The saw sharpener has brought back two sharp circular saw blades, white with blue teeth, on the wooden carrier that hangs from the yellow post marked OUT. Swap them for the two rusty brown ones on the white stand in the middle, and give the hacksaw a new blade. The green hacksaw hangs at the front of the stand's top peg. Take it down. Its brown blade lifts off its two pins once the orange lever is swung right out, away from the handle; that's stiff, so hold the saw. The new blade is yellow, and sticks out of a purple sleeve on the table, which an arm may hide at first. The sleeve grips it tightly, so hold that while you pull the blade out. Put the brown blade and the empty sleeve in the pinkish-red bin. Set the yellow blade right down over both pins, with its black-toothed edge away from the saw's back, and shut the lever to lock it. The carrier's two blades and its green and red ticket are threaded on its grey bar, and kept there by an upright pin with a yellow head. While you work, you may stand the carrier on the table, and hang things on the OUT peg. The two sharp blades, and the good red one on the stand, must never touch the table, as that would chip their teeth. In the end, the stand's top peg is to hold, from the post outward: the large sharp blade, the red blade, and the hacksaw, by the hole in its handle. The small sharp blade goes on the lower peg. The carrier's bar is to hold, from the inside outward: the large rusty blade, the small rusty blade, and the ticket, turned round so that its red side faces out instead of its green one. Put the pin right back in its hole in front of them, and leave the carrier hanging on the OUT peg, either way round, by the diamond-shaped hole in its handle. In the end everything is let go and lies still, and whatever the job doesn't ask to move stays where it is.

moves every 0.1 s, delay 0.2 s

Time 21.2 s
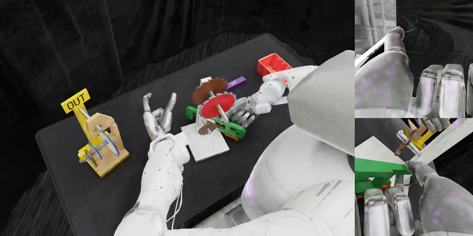C556 R541716394419506442496400495012e650647395 L489685396539483590425550542095e483653274

R501495502
R502490504
R504484512
R507482517
R511483517503499500490e506479505
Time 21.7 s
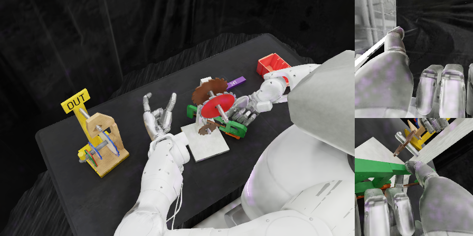C556 R542713397419507442495400495012e651644395 L489685396539483590425550542095e483653274

R513486516506498499490e506476505
R518491511515496497490
R523496504522494494490
R529501501527492492490
R533506498532489490490
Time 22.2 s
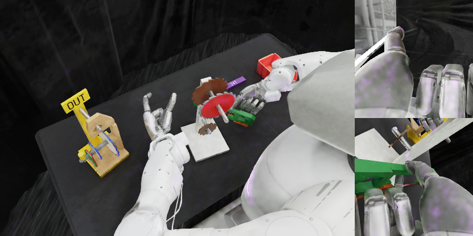C556 R551708403424524440490404474012e657634396 L489685396539483590425550542095e483653274

R530510495534489491490e515479496
R526513492534489493490e510483497
R525516488534487495490
R525518485533485496490
R530519481531482497490
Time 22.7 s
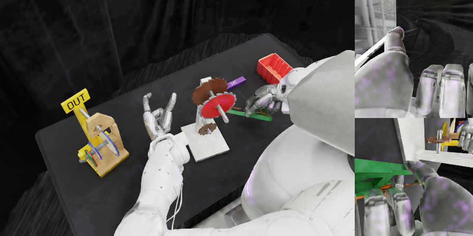C556 R568715399444570457491443419012e665627393 L489685396539483590425550542095e483653274

R535519478530480498490
R537518477525481500490
R537516477520483501490
R532513482514487501490e511501493
R527510486509491501490
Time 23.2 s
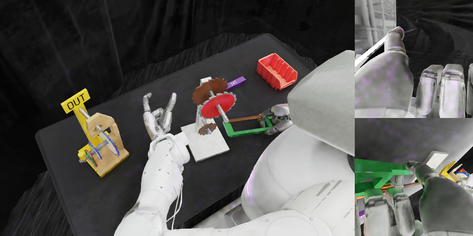C556 R587726387456588482523492403012e671627390 L489685396539483590425550542095e483653274

R517506492506494501490
R510504495503497501490
R504501498
Re506501496
Re505501496
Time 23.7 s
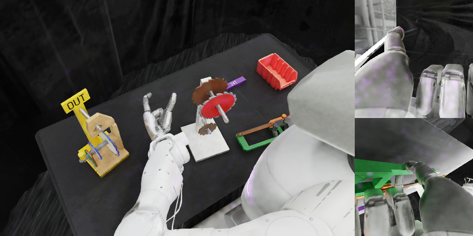C556 R596729382457589486533501406012e675628388 L489685396539483590425550542095e483653274

hold
hold
hold
R499504500 L503501497499503501500
R499509499500501499490 L506503494498506502500
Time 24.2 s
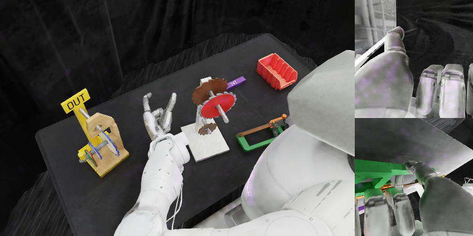C556 R596729382457589486533502406012e675629387 L489685396539483590425550542095e482652273

R499510499499502499490 L512506488496511505493
R499510499 L519508483495517508493e496494484
R499507499e503509496 L525511473493518510490e496492477
R499503500e508507493 L531516464490518511493
R501503500 L536513461491516512490
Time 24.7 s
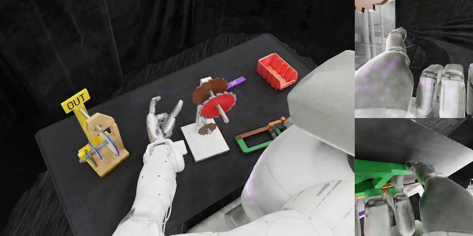C556 R595734382457589486532501405012e672631389 L498689388562497579431546556083e481649267

R500502500 L540510461492514513492
R500499500500501500516 L544507465494514513489
R500497500500501500516 L547505470495514512493
R500498501501500500512e508502494 L550504478496514513489
Re508503493 L552503485498515514491
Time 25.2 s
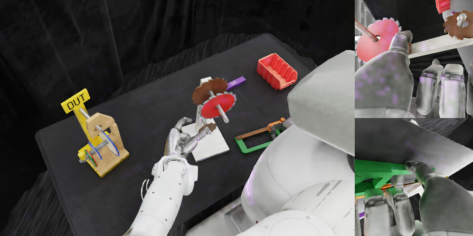C556 R595734382457589486531500405022e674633387 L522694368580524556440540569063e479642259

R504497500 L553507495499517514488
R505492501 L552511502499517515491
R503488502501497500500 L552518510499518516487
R502487502502495499500 L551524516498520516490
R498488506505488496500 L550528519498520515491
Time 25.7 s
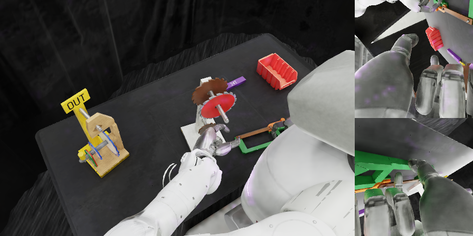C556 R596731382457589487533502406023e678631384 L550700367582549529454527585037e480641273

R494490508508481494500 L549531520498518514495
R497490516509475492500 L550533518498517512500
R501489523510471489500 L550534516499516510500
R509493529510471488500 L547532513501515509500
R515497532509471487500 L544530510502514509500
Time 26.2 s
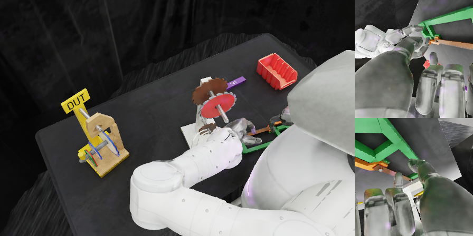C556 R595725388475596487568507427023e682626382 L576718378572569500478522595027e491646302

R518502529508473487500 L536525507504511507500
R519506526507476487500 L529520505505509506500
R516507521505481489500 L518513503503506504500
R512507516503485491500 L512507502501504502500
R507505510502490494500 L505503501
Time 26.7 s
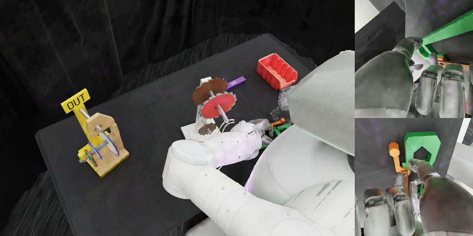C556 R605727403503600495594496467023e681624383 L592730382562578492494514599027e506651317

R504503506502494496500 L502500499e499508495
R502501502501497498500 Le498508494
hold
hold
hold
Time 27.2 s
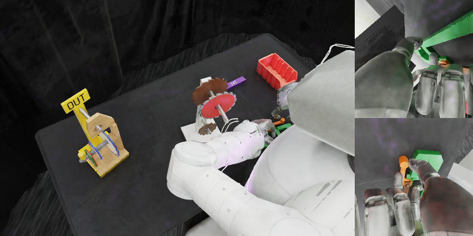C556 R607728406510599498597490478023e678624385 L593731382561579491496514599027e508654317

hold
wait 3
L503503499
L505505498
L506505498
L506505499501501500500
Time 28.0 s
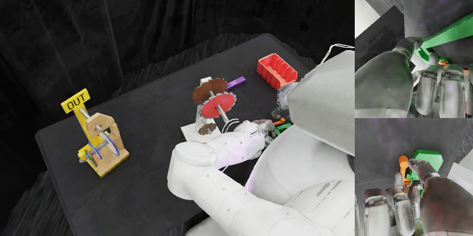C556 R607728406510599498597490478023e678624385 L595732382561579491496514599027e508655317

L504504499e502510496
L502503500e500510494
L499504500
L499504499
L499504499499500500474
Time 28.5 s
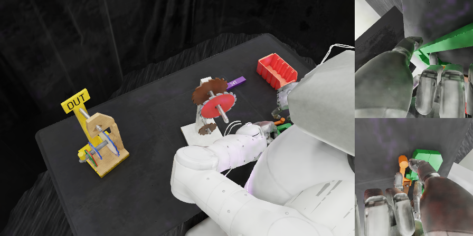C556 R607728406510599498597490478023e678624385 L596733382561579492497513599027e510658316

L499504499499500501474
L500502499500500500489
L500502499500500500490e499507495
L500502499500500500490e499506495
L499502499
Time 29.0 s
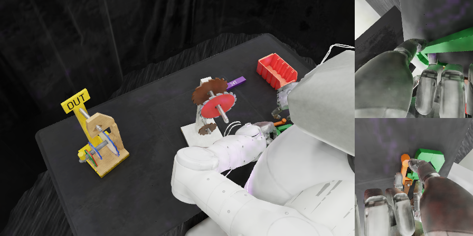C556 R607728406510599498597490478023e678624385 L596734382561579492497513599013e510658316

hold
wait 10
R502502498500503500500
R505503496500505500500
R505506497500504500500
R503509498
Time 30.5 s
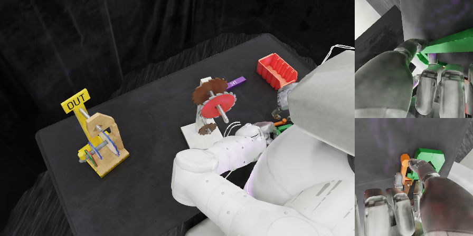C556 R608729405510599498596490474023e678625385 L596734382561578492497513599013e510659315

R500510499
R499509500
R500505500500501500481
R502504497499500499481
R503503498499500498492
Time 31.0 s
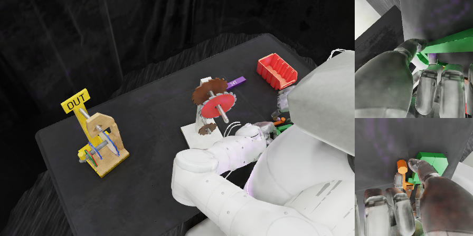C556 R607732405508600498596492472017e677625386 L596734382561578492497513599013e510659315

R504502498500500498492
R502501500500499498493
R500501503500499499494
R497501505500500499494
R495501508500501500494
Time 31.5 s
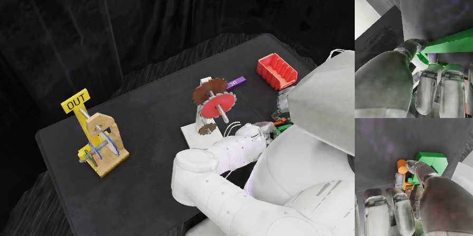C556 R608732405510600498596490473014e677626386 L596734382561578492497513599013e510659315

R493501509
R492501509
R492501509
R492501508
R493501507 L499502499
